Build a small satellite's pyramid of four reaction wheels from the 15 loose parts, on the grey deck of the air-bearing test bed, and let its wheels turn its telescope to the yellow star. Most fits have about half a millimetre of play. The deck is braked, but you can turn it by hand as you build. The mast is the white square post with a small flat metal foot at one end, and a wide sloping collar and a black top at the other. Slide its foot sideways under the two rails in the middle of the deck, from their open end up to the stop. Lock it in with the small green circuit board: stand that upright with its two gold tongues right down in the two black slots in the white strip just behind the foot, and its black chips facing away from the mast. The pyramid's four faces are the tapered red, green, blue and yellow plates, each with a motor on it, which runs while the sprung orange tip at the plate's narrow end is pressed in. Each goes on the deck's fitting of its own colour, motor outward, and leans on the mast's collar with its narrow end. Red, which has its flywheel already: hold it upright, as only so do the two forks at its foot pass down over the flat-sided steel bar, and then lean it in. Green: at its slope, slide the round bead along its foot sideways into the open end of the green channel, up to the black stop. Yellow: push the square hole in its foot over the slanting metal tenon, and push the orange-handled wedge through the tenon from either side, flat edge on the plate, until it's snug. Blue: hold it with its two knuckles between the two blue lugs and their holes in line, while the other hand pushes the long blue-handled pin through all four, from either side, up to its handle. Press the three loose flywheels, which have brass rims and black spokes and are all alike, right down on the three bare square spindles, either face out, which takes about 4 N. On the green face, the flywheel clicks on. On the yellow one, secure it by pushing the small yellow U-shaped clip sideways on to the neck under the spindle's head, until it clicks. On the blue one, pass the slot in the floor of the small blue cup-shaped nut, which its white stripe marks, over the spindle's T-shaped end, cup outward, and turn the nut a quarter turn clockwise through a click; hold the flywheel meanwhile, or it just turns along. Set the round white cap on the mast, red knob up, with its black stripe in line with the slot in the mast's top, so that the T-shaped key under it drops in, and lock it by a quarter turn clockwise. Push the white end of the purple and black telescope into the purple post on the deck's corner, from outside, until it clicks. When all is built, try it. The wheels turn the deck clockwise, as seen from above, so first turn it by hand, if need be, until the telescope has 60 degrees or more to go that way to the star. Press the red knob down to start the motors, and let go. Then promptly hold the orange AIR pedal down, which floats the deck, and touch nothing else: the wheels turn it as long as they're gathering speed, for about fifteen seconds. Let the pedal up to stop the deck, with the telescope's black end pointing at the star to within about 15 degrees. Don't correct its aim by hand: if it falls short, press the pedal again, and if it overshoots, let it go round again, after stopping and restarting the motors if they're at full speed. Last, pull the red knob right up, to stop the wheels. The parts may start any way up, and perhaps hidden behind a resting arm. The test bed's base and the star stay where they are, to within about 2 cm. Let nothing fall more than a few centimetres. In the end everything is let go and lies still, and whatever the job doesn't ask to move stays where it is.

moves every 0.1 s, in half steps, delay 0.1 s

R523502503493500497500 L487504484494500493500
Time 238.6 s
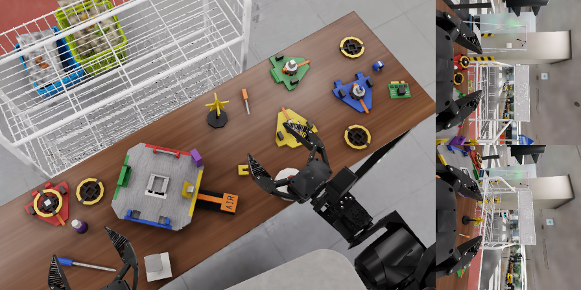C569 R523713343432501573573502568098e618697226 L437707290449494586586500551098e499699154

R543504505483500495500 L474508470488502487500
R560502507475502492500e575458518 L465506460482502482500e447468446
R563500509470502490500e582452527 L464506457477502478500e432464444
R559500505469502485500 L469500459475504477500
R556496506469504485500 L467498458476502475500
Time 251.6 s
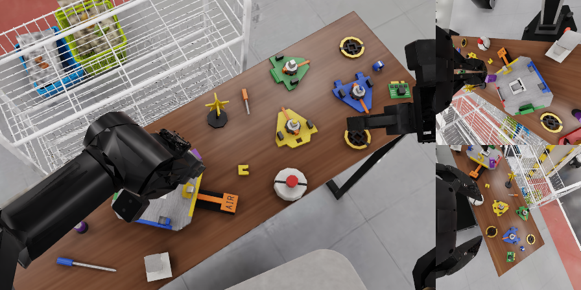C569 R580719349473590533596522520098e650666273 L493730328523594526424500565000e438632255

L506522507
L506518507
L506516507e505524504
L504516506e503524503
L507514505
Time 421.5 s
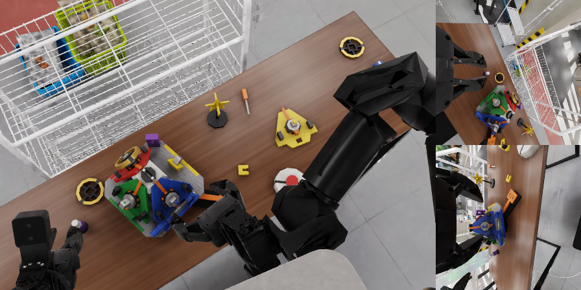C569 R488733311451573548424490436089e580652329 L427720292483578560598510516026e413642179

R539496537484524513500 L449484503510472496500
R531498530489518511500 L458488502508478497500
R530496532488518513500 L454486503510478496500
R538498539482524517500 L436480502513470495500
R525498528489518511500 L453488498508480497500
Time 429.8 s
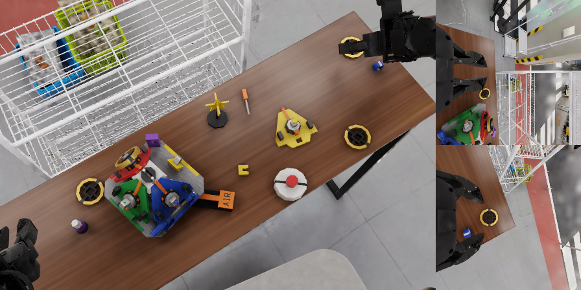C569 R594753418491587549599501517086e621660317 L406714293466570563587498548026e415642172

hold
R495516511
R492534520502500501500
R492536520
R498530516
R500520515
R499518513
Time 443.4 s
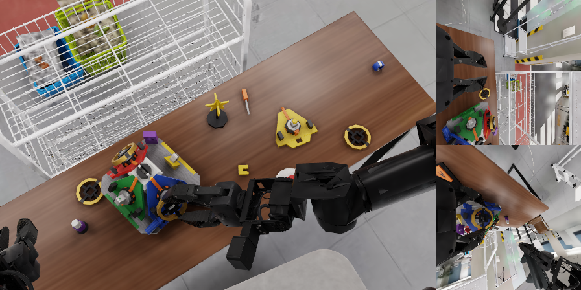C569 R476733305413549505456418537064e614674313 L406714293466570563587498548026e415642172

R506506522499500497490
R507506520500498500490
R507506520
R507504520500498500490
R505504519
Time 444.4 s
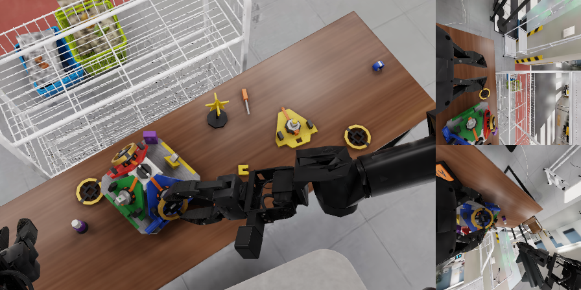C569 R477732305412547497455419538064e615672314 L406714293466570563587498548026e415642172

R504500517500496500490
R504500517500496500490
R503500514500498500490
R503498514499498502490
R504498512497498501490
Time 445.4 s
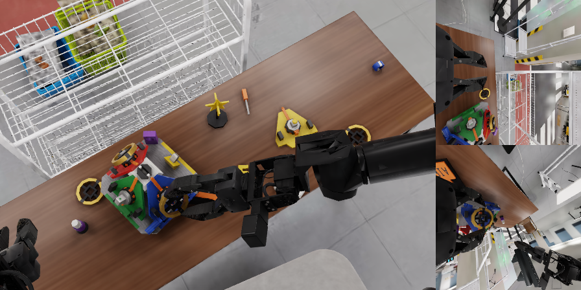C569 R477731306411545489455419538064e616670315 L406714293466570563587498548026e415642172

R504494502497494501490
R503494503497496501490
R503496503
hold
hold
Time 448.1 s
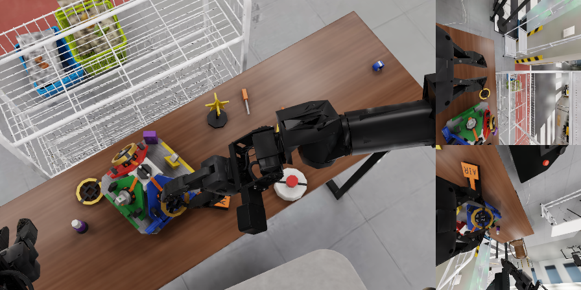C569 R479731306430568478430428501064e607664321 L406714293466570563587498548026e415642172

R499500497507490492490
R499502502509492493490
R500502500509492493490
R502502496507490492490
R499500497507490492490
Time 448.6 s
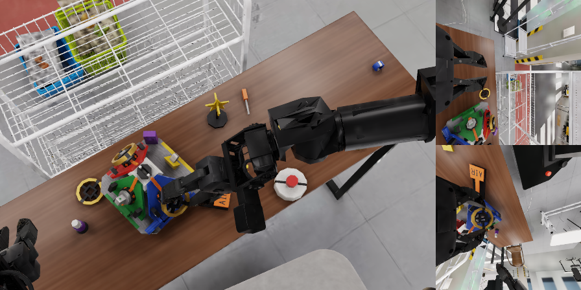C569 R479732306436574478426433490064e604662323 L406714293466570563587498548026e415642172

R499502502510492491490
R500502500510492491490
R500502500507492492490
R500502500507492492490
R497506503506494496490
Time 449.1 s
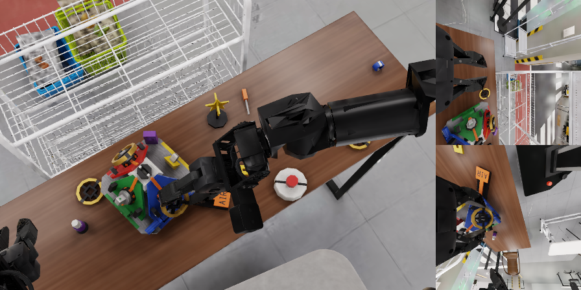C569 R479732306443579480423439480064e600661325 L406714293466570563587498548026e415642172

R492506503
R496506505
R498502504
hold
hold
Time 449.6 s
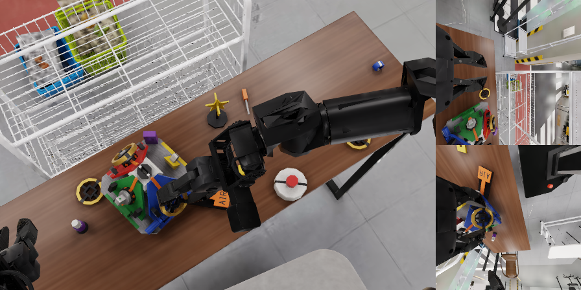C569 R478733307444580480423440478064e598661325 L406714293466570563587498548026e415642172

hold
R499502502501500498490
R499504502500500496490
R496504505
R493506506
R495506507
R496506505
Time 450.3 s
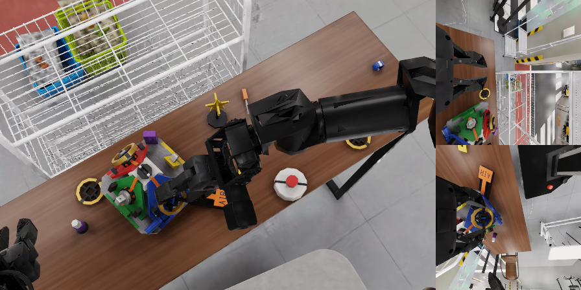C569 R477734307445581480422442478064e596661326 L406714293466570563587498548026e415642172

R494506504
R494506504
R493506506
R495506507
R496504505
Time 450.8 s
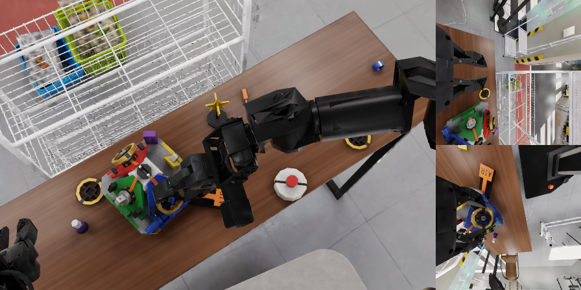C569 R476735309445581479422442478064e595661326 L406714293466570563587498548026e415642172

hold
hold
hold
hold
R499502502500500500514 L513494499498504499500
R501502503500500500512 L527488498497508497500
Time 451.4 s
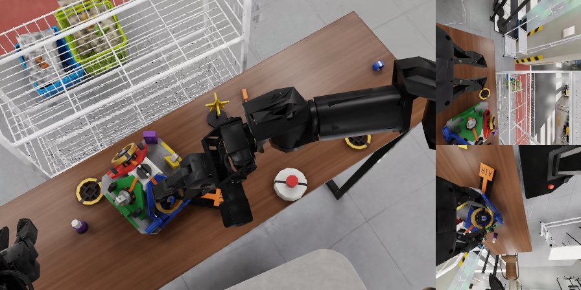C569 R476735309445581479422442478064e595661326 L406714292467571563588498548026e415642172

R507490503500500500510 L533502516497520492500
R514480502498500499505 L531522530496528490500
R528464511 L519532532494530489474
R536452517500502500500 L516530530495532487474
R543454533497512497500 L507524525496528490482
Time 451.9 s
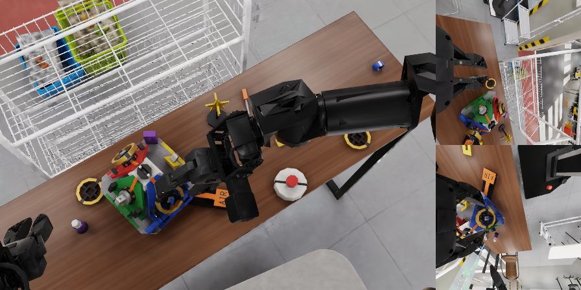C569 R479730311445581479421442479075e598659326 L415719298488575565596491527010e414642177

R546462541494518493500 L502520520497522492500
R546468545497518492500 L503518519497520492500
R546474545495522491500 L506522518497524490500
R549478548493526491500 L507522520499526491500
R540484540494522493500 L503520514499520493500
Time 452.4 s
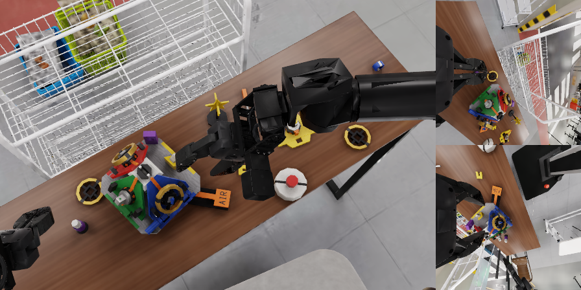C569 R491722322448584485416447496075e609653324 L418724303510577563598483504000e412642185

R540484540494524493500 L505522513497522490500
R546486545493528491500 L508526516499526487500
R533488535496520494500 L504520512499518491500
R534490533496522494500 L503522514501518492500
R543490542492530493500 L509524519503526488500
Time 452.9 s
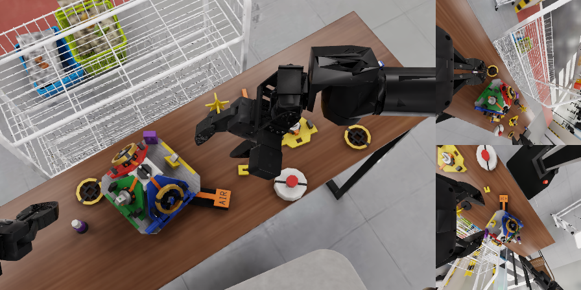C569 R500719332451587491414452517075e616650322 L420728307530575559595474484000e411644194

R533490535496522494500 L505522513500518494500
R532490533496520494500 L501522513500516494500
R542490541494526493500 L511522520505526489500
R537490541497522497500 L505524515502520490500
R536490539497520497500 L502526512501516492500
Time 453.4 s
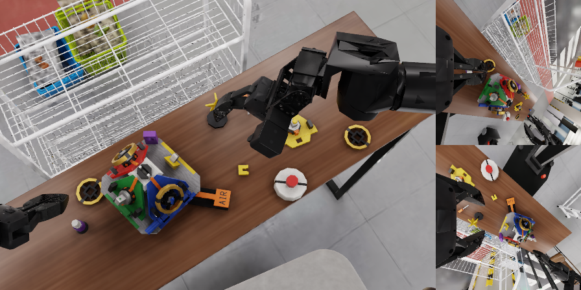C569 R510717343454589498418459539075e622647319 L424733311549570553587467463000e412648205

R543490543495524496500 L507524516504520491500
R543488548495524496500 L510526517504520491500
R537492541497516497500 L506528518504516491500
R532494533499510497500 L507526516503516493500
R528496527498510499500 L505524513502514494500
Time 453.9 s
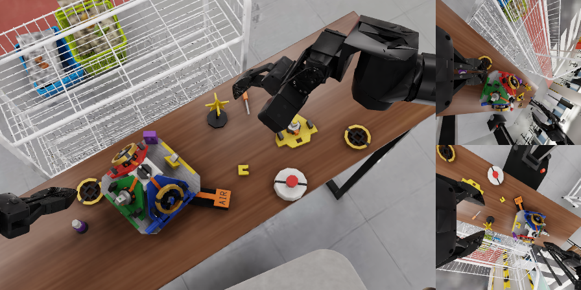C569 R519715353457590503425462554075e625645317 L427738316564563545576461448000e416654218

R521496522498508499500 L504518512502510494500
R512498513 L500512506
R505498504 L501512507503502499500
L505510509503504499500
L511512509501504498500
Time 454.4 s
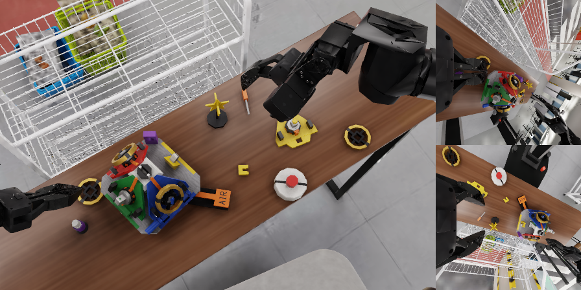C569 R522714357458591505427463557075e627644316 L428742318569559542570460442000e420660226

L508510507501504498500
L508510507502504496500
L507510509
L504506506
hold
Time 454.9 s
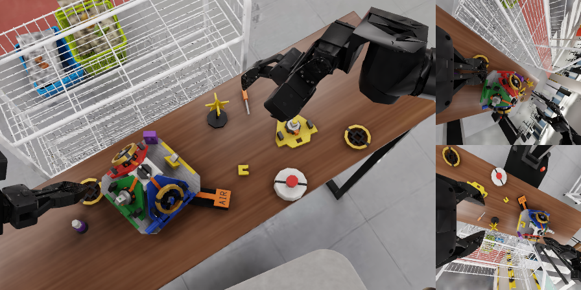C569 R522714357458591504427463557075e627644316 L430744320571558540568459439000e423663230

hold
hold
L510506506503502499500
L517514511
L523520514
L520518515
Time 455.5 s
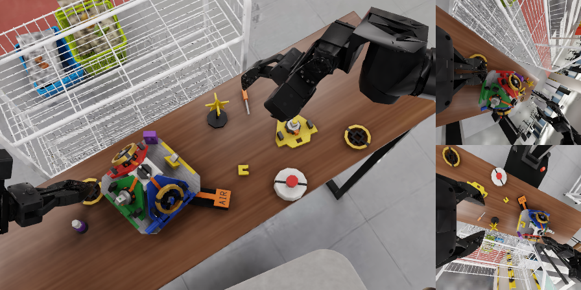C569 R522714357458591504427463557075e627644316 L433746321572557540567459438000e425665232

L518512509
L516504502
L518500499
L520498499
L522498500
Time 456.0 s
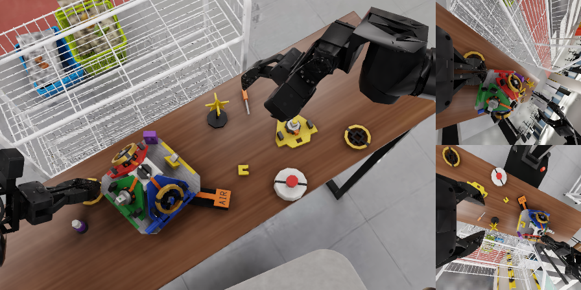C569 R522714357458591504427463557075e627644316 L436748323571558541568460439000e425665232

L528498501
L530498501
L535498499500504496500
L538498498500504496500
L534500497500506496500
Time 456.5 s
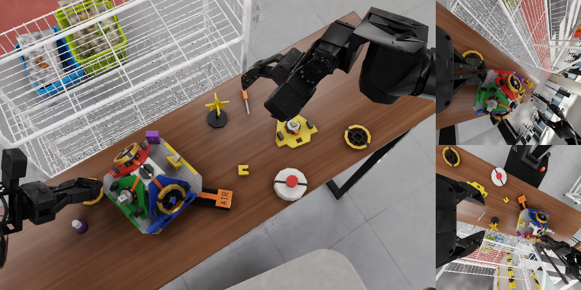C569 R522714357458591504427463557075e627644316 L437748323570558542569460440000e424664230

L529500497500506496500
L527500498500506496500
L525502497
L525502497
L525502497
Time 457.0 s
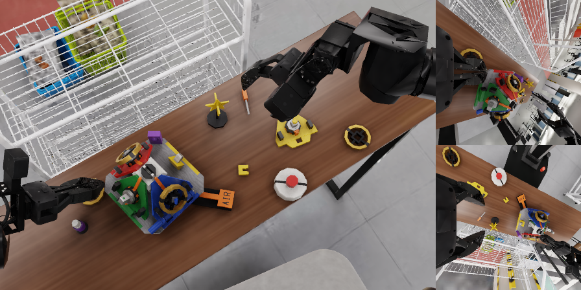C569 R522714357458591504427463557075e627644316 L438748323570557542569460439000e423664230

L525502497
L525502497
L525502497
L525502497
L525502497
L525502497
L525502497
L525502497
L529502497
L536502497
L540502497
L541502495
L533502494
L526502494
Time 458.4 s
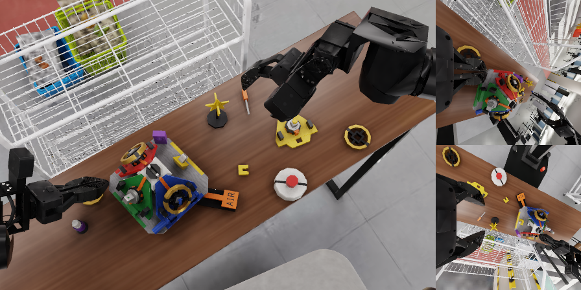C569 R522714357458591504427463557075e627644316 L441748324570557542569460439000e423664229

L522502494
L522504494
L522504494
L522502494
L522502494
L522504494
L522504494
L522502494
L522502494
L522504494
L522504494
R507482499 L510502496499502497500
R513464499 L499500497
R514454502502500501472 L489496495500502500500
R513454501502500501472 L478492495
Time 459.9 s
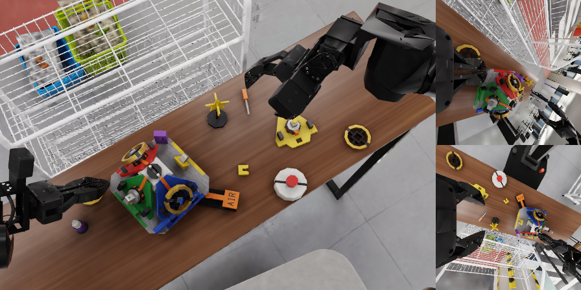C569 R524710357458591504427464558073e628643315 L441747323571557541568459439000e423664229

R506472500502500501478 L461474484
R501488503502500501491 L452460476500498500500
L450452469503488499500
L461450464503480499500
L468452463503480497500
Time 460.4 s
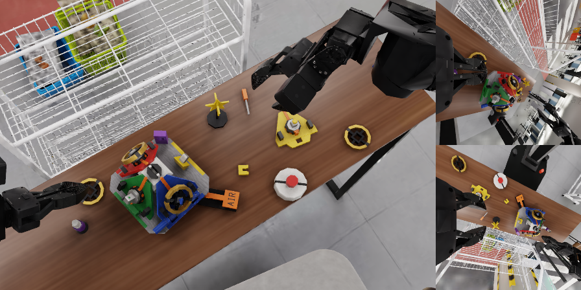C569 R525705356458591504427463557049e630641314 L430740318568556547572460443000e418659221

L475448466506478496500
L472452463504472495500
L480462470504478495500
L484462472507480494500
L476456464507472492500
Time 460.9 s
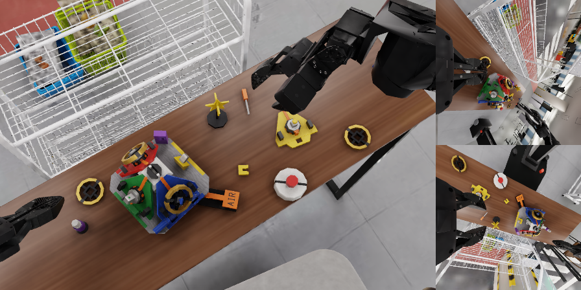C569 R525705357458591504427463557049e630641314 L422729309558552563581459458000e412652199

L478468469504478495500
L488470471504484495500
L484466472505482493500
L474470468504482495500
L489476480503488497500
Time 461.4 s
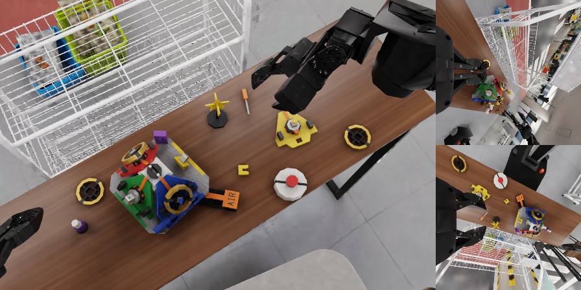C569 R525705357458591505427463557049e630641314 L415720301546546576586457474000e413648182

L492480484503492497500
L491482485503494497500
L490486487
L493488491501496498500
L495488491
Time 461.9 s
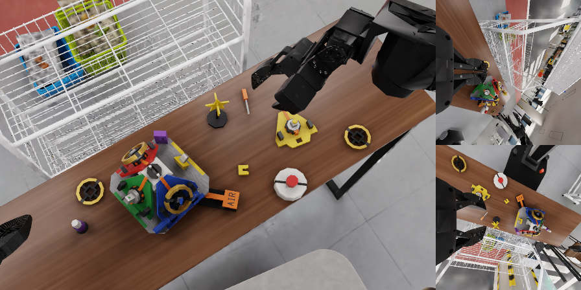C569 R525705357458591505427463557049e630641314 L412716297542543580587455479000e414646176

L495490491500496500500
L495490491
L495490491503498499500
L498494495
hold
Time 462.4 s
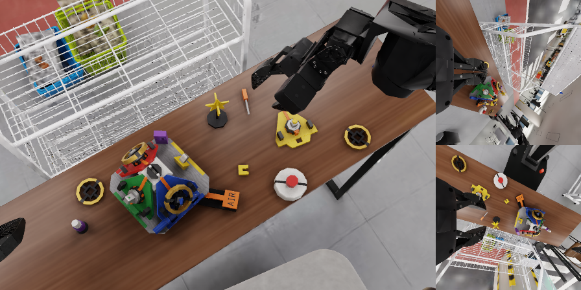C569 R525705357458591505427463557049e630641314 L410713295540542581587455481000e415645173

L504500500
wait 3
R499504497497500501500e500502500
R498516488491502505500e501504498
R496530477484504508500e503508497
R496544468476506512500e504512495
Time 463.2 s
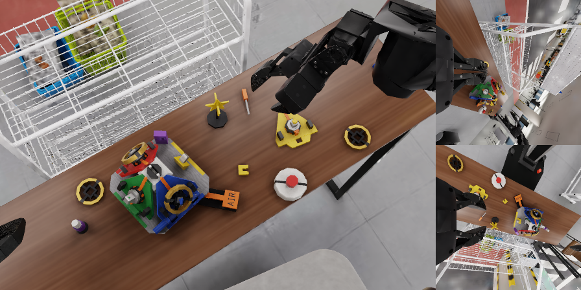C569 R525707355456590501428464559049e630642314 L410713295540542581587455481000e415645172

R494552463468508515500e505514493
R496556462462514519500e507516492
R496554464460520523500e511518489
R499552471459528526500e512520486
R503548488458536528500e513520484
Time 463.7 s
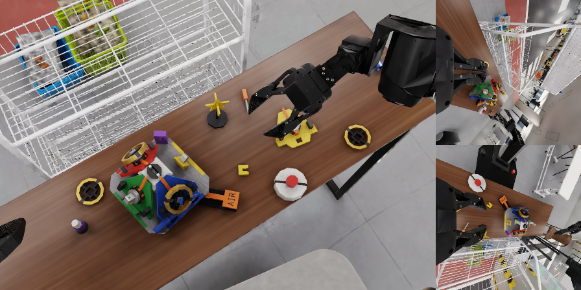C569 R522718346438577482443473577049e632645312 L410713295540542581587455481000e415645172

R513548510458544528500e513520484
R527548535461552527500e514520482
R544552561464560524500e515518480
R567556584470568520500e517514481
R596564602474572515500e517512479
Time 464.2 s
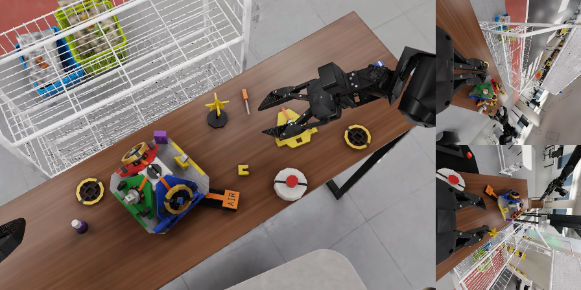C569 R527728355414551495491494599049e636650307 L410713295540542581587455481000e415645172

R627570611480574511500e517510481
R655572613487576505500e515508480
R677574605490576498500e517504481
R693568594493572495500e514504482
R698556577499566493500e513504484
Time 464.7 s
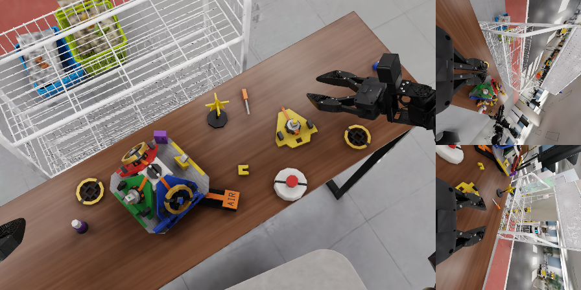C569 R564743385424546547556508582049e640652303 L410713295540542581587455481000e415645172

R694546560500558489500e511502485
R675534542501548487500e509500489
R646520530504540491500e508500490
R610514517503530493500e505500493
R565512505500516494500e503500497
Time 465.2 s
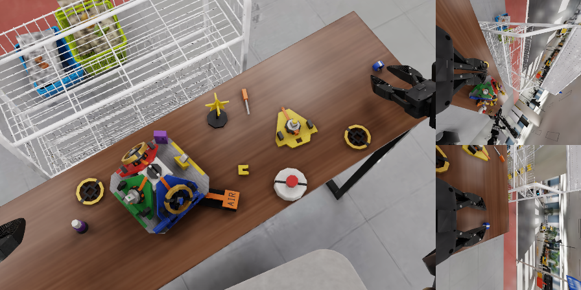C569 R607751399457549576587502549049e642652299 L410713295540542581587455481000e415645172

R525504502501506498500e501500498
R506500500
hold
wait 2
R488516513
R480528528
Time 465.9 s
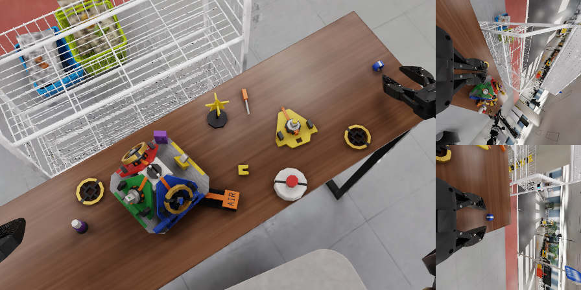C569 R613752400462549578590500544049e642653299 L410713295540542581587455481000e415645172

R475524535
R481516535
R486510529
R486508523
R492504514500502500461
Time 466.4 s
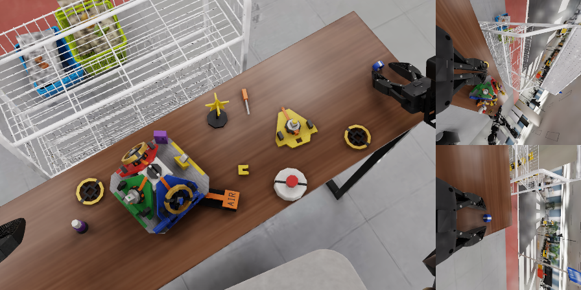C569 R609758406462550578590500544049e638661301 L410713295540542581587455481000e415645172

R493500506499502502461
R497498503499500502470
R497498501500500500485
R499498502502500501485
R497498501502500501485
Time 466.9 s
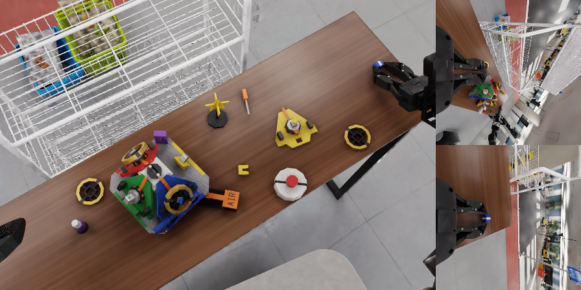C569 R608758407462550578590500544025e637661302 L410713295540542581587455481000e415645172

R500482500
R498466499
R502452505
R498452504
R499470502
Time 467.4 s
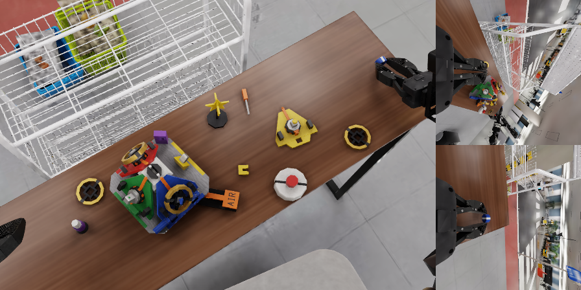C569 R608752407462550578590500543025e639656301 L410713295540542581587455481000e415645172

R499488502
hold
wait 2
L513494488500502504500
L529488477503504508500
L551494486508512516540
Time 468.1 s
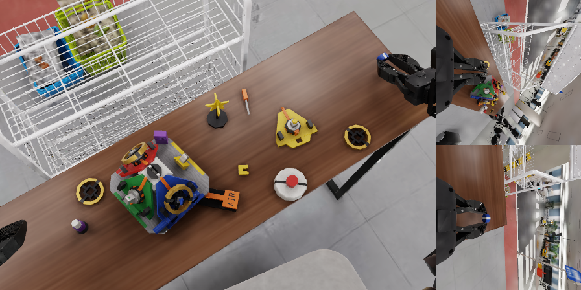C569 R608749408462549578590500543025e641653301 L412712293540542581588456480000e416645171

L567504500514518523540
R483490484497498501490 L574514504516522524540
R467480469 L566518503515522526540
R454478459495498502490 L553514507514518523540
R446482452491498505490 L545510507514516519531
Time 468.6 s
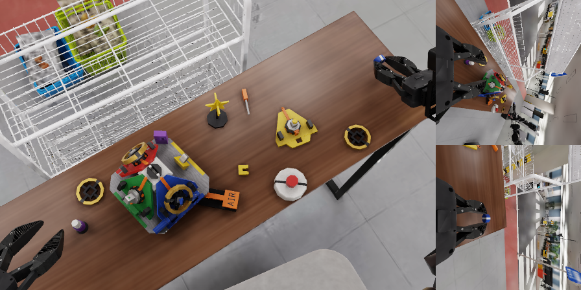C569 R604747404461550577590501544025e642650300 L427714293544541580590480461054e417645168

R448484453491498505490 L536512506510514517517
R447484455491498505490 L534512506510512517507
R445484454490498504490 L534508506513514516500
R444484453490496504490 L534510506511514515500
R465488470494498504490 L520508504507508509500
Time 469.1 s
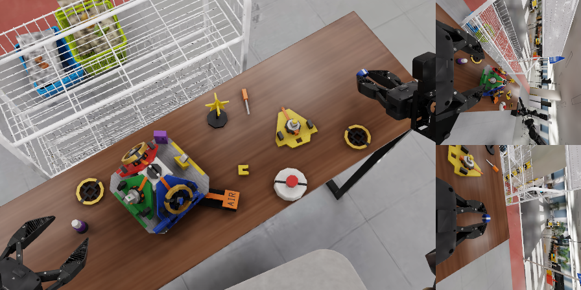C569 R591744391458555572589508545025e645642298 L436716294548540578585500448078e416647170

R465490470494498504490 L520506504507508509500
R458488461491498505490 L524510505511510515500
R445484454489498506490 L529510508513512516500
R466488471492498503490 L518508503507508509500
R464488472492498503490 L516508504507508509500
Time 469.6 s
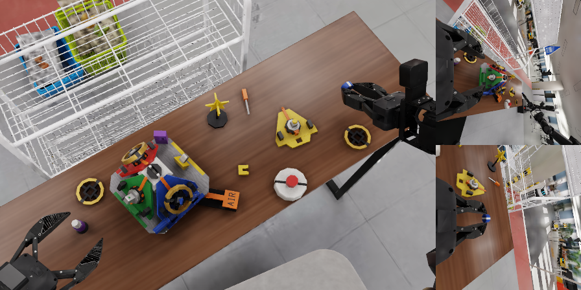C569 R580741382455559567588515545025e646638297 L442717296550539577580514441078e416648172

R456488460490498504490 L521510507511510515500
R442484452489496506490 L530512506512512518500
R466490471492498503490 L518508503507508509500
R465490470492500503490 L519506506507508509500
R456490460490500504490 L524508505511510515500
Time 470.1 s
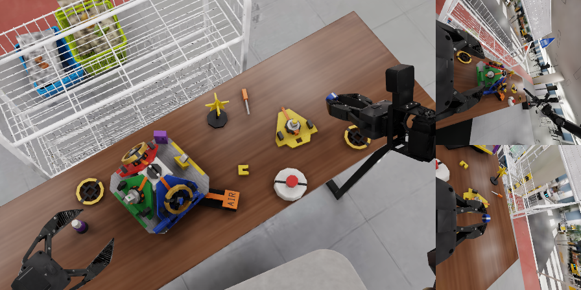C569 R570739373452563561587522545025e646635296 L448719297552539576572528436078e415650175

R443486450486496507490 L530508506515512517500
R466490473492498503490 L520506504510508508500
R466488473492498503490 L517508505508508507500
R454490459488498504490 L523510507511510515500
R444484453485498505490 L532510507513512516500
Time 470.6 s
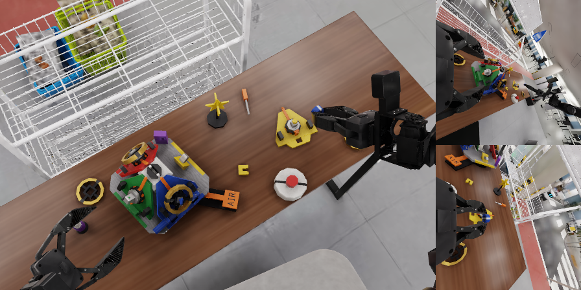C569 R560738363449567554585529543025e646634296 L453721298554538575561543434078e414651178

R462488471491498505490 L522506505508508507500
R460488471491498505490 L522508505510508508500
R452492459488498504490 L526510506513510516500
R439486449485496505490 L534510507513514516500
R461490469490498504490 L524504505508508507500
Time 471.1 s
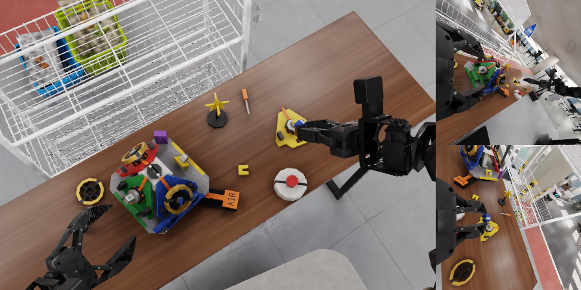C569 R549736352447571546584536540025e646635297 L460723299556538574549557434078e414653182

R460488471491498505490 L523506507510508508500
R451490461488498504490 L529512508514510514500
R439488449485498505490 L537512511515512515500
R460490471492498503490 L523506507507508509500
R461490469492498503490 L527506509508508507500
